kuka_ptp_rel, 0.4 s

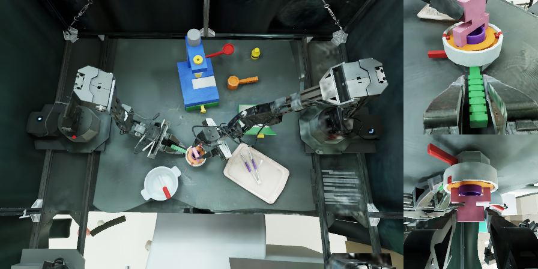R joints 4 13 31 -64 -21 50, -109 28 83, -38 74 -56, -90 -44 2, 38. L joints -3 31 63 17 -80 2, -89 90 19, -35 -90 -25, -93 37 0, 16. Camera -300 20 983, 27 -1 -96, 1 -100 1

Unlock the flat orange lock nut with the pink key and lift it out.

R: PTP_REL {A1 -5.66, A2 3.78, A3 -6.19, A4 -21.37, A5 -13.56, A6 8.44}
R: GRIP(0.0)
L: PTP_REL {A1 4.91, A2 0.25, A3 -1.33, A4 8.57, A5 0.78, A6 0.01}
L: GRIP(0.0)
